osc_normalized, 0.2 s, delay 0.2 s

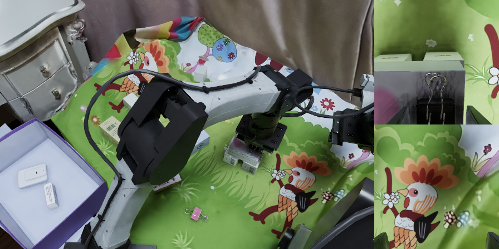R 223 -319 198, 33 -6 -94, -20 -98 -1, 71. L 277 -148 90, 15 -7 -99, -46 -89 0, 43. Camera -118 17 698, 60 2 -80, 4 -100 0

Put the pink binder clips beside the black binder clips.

[0.000, 0.000, 0.000, 0.000, 0.000, 0.000, -0.45, -0.060, 0.053, 0.112, -0.003, -0.023, -0.095, 0.13]
